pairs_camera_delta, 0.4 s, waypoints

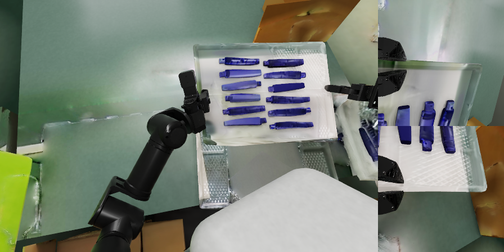R 572 -157 858, -25 -30 92, 97 1 26, 12. L 45 -136 848, 13 -46 88, 96 -16 -22, 13. Camera 859, 0 -36 -93

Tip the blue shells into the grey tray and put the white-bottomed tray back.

R: position x=-21 y=-17 z=-17 rotation rx=+7.8 ry=-3.2 rz=-0.9 grip=-12 | L: position x=+23 y=-13 z=-22 rotation rx=+8.0 ry=+2.1 rz=+2.1 grip=-13
